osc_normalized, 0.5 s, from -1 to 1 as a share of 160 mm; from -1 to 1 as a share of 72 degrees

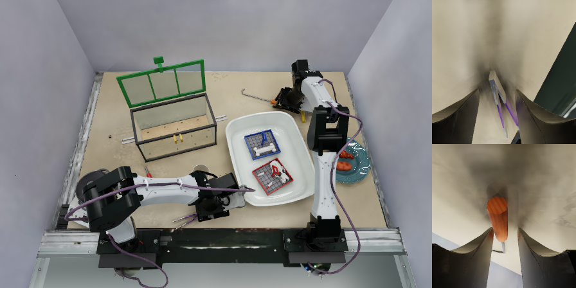R 558 -247 15, 23 11 -97, -92 35 -18, 31. L 100 57 15, 3 -16 -99, -98 -18 0, 44. Camera -150 22 976, 47 0 -88, -1 -100 0

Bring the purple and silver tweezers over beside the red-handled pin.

[0.000, 0.000, 0.000, 0.000, 0.000, 0.000, 0.28, -0.003, 0.002, 0.003, 0.001, -0.001, -0.001, 1.00]
